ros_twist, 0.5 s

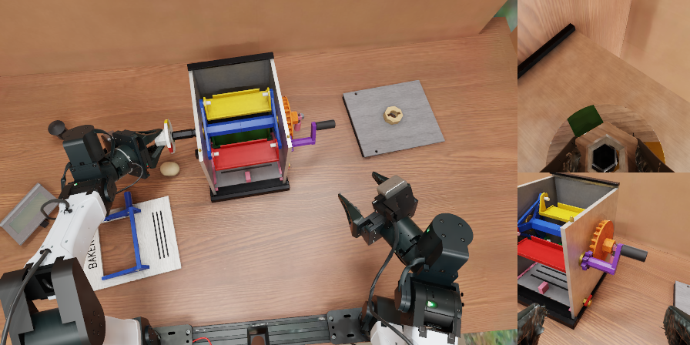R 246 -210 271, 87 41 -28, 45 -89 6, 69. L 437 191 163, 65 -59 -47, 62 6 78, 32. Camera 54 -9 947, 34 -2 -94, -9 -100 -1

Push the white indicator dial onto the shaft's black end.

right_twist: {linear: {x: 0.000, y: 0.000, z: 0.000}, angular: {x: 0.00, y: 0.00, z: 0.00}}
right_gripper: {position: 0.070}
left_twist: {linear: {x: 0.000, y: -0.010, z: 0.000}, angular: {x: 0.00, y: 0.00, z: 0.00}}
left_gripper: {position: 0.000}
